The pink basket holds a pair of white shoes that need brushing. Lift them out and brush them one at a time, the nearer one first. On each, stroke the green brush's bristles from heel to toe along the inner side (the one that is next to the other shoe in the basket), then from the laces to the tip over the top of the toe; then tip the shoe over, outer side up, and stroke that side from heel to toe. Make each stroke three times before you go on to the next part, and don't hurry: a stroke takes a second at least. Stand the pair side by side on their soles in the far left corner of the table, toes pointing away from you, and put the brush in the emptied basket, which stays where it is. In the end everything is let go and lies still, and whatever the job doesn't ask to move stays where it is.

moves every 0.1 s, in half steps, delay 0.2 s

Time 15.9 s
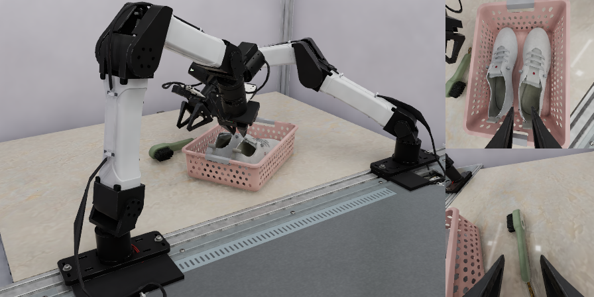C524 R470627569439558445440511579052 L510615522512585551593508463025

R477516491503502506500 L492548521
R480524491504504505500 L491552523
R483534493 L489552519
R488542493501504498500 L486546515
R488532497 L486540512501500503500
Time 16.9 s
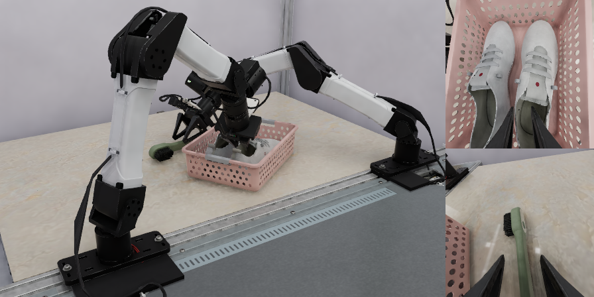C524 R467634565438556445439509578052 L512626526513585551592508463025

R492530498 L481534505
R493524500 L482528503
R492516502 L485522503
R491506504 L483520501
R490504506504504500500 L481520500
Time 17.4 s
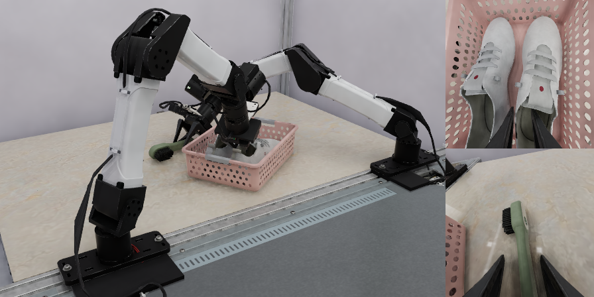C524 R467638564439556444439511578052 L512628527512586550592508463025

R490504506504504500500 L481520500
R490504506504504500500 L482520499
R491502507503504502500 L484516500
R491498507505504503500 L491508499
R493496508 L497502501
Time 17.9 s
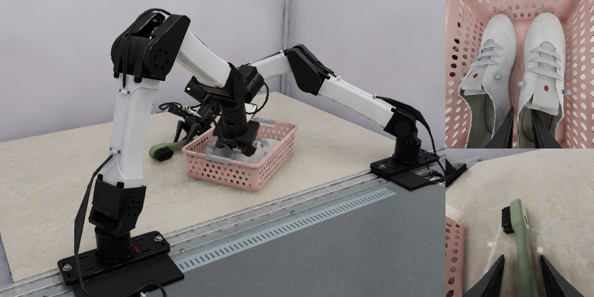C524 R467639563439557444439512578052 L510630527512586550592509463025

R497498505
hold
hold
R504498498
R504498498
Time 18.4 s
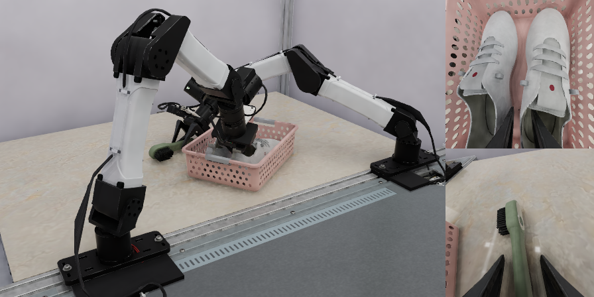C524 R466639564438557447440509580052 L510631527511586550592510462025

R504498498
R504496498
R504496498
R504496498
R504496498
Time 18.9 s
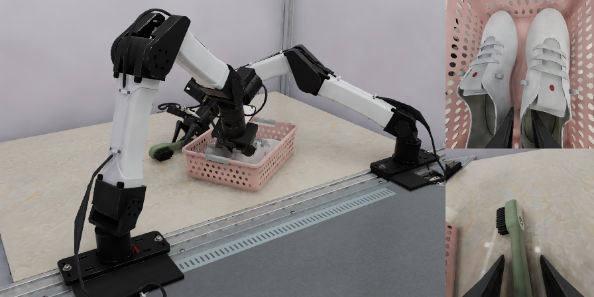C524 R465639564437557447440509580052 L510631527511586550592510462025

R504496498
R504496498
R504496498
R504496498
R504496498
R503498499
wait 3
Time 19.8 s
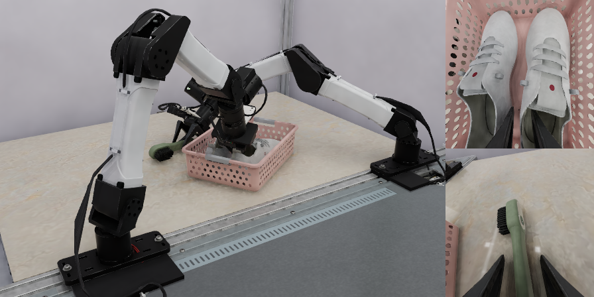C524 R466639564438557446440509580052 L510631527511586550592510462025

R500498500500500500460 L500500500499500502475
R500498500500500500460 L500500500499500502475
R497496501500500500463 L500500500499500502488
R494494503501500503485 L500500500499500502494
R494494503501500503486 L500500500499500502494
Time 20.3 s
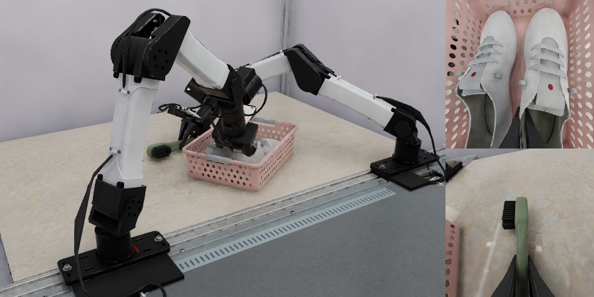C524 R467640564439558446440511580015 L510631527512586550592509462007

R494494503501500503486 L500500500499500502494
R494494503
R494494503
R494496503
R495486501 L500472507
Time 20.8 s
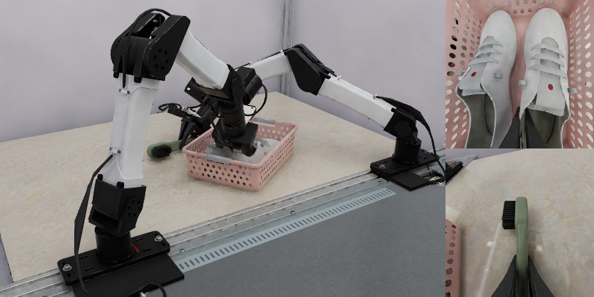C524 R467639564439558446441512580014 L510631527512586549592509462007

R495472501 L503446515
R493450500501500505490 L503420515
R493434500503500506490 L504398521508500495494
R497424498503500506490 L501390514510500494494
R498410499502500508490 L498382508510500494494
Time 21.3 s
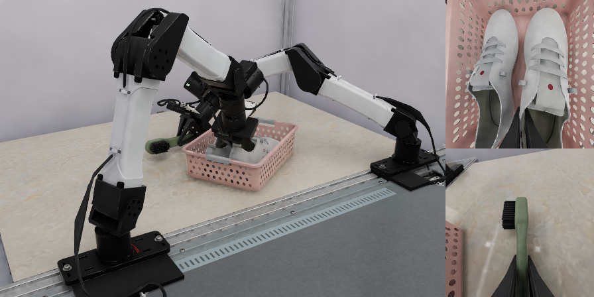C524 R466636564438557446440510580014 L509625526509589545592510462007

R501406498502500508490 L497368505511500493494
R501406498502500508490 L500356507515500490494
R505414499501498505490 L501352510516502489494
R509424496 L501358510518502490494
R522428499503494502490 L504368514521504489494
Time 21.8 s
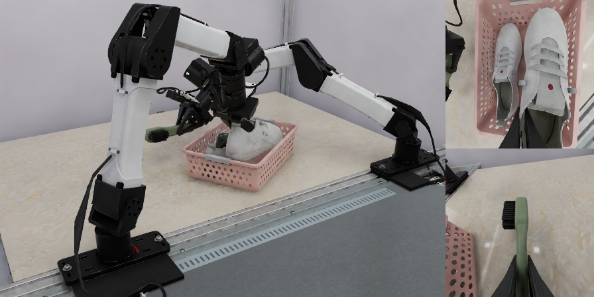C524 R465627564437557447440508580014 L508613526507590543592511462007

R534434501504490500490 L507378516523506488494
R547422511507488504490 L507398516526508487494
R554414518509486505490 L508412518527510486494
R569422520506484506490 L506430517529512487494
R576428524505484508490 L506442517529512487494
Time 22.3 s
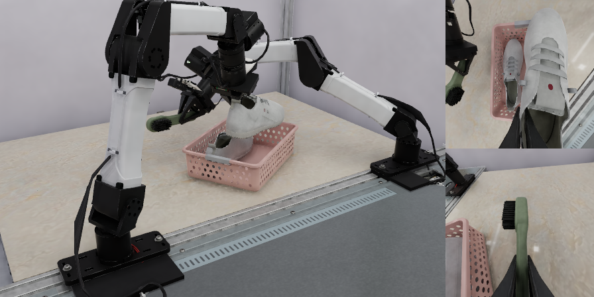C524 R468618563440559446437507578014 L508599526509589546591512460007

R581432520504482514490 L505450515529514487494
R582434511503480518490 L508454514530514488494
R580440506503478523490 L509452517530514488494
R580444506504478528490 L510446518531514486494
R586454504503478527490 L510444518532514484494
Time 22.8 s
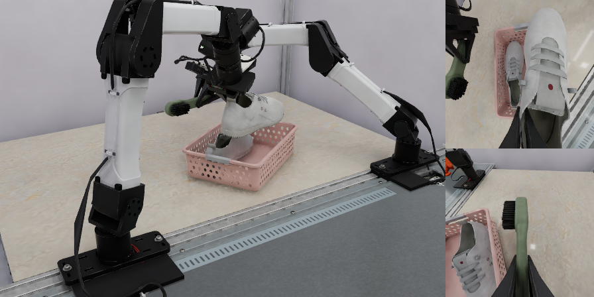C524 R480607568441560445432500573014 L506598525511587549588515454007

R589462503503480527490 L509444517532514484494
R588466501501480526490 L509448517530514485494
R589472495498480520490 L510450518530514485494
R590472493497480517490 L512454519529514487494
R596474487496482511490 L513456517529514487494
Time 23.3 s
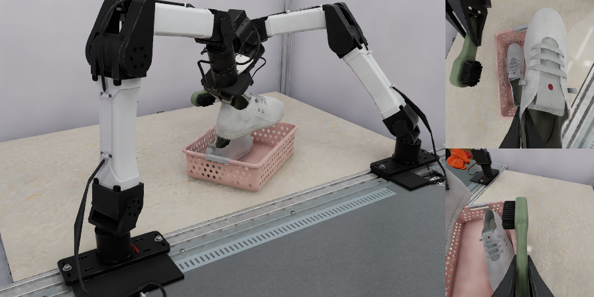C524 R496602570441557442426491566014 L504597524513584553584519449007

R596474487494482506490 L513456517527514486494
R591470487494484503490 L513456517528514484494
R565470485492486505490 L513456517527512486494
R543472482492488502490 L513456517525512485494
R513488466487490499490 L515456518524508484494
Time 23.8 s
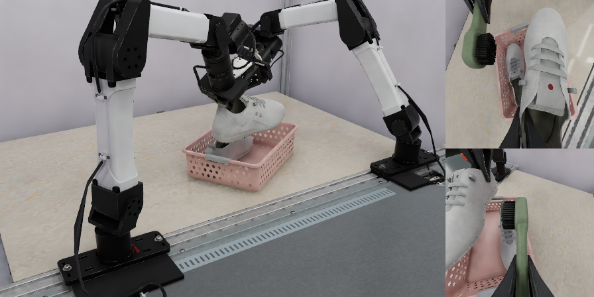C524 R510598571444557439421485559014 L502599522515583554580522444007

R490496457484490495490 L515456518524506484494
R487500462485494498490 L515456518522504483494
R480510458484494495490 L517454519522504483494
R482524459482496492490 L517452522522504483494
R482528464480496491490 L517450522522504483494
